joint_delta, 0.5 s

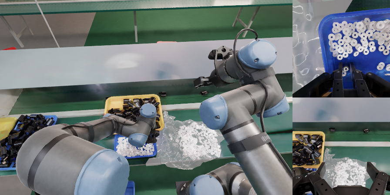R joints -72 -53 -112 -76 83 14, 372 -304 413, 49 2 -87, 3 -100 -1, 88. L joints -115 -98 -132 -41 90 158, 320 -41 17, 0 0 -100, 5 100 0, 19. Camera -89 -11 908, 64 -3 -77, -6 -100 -1

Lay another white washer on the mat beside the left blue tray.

L500495499506500500499
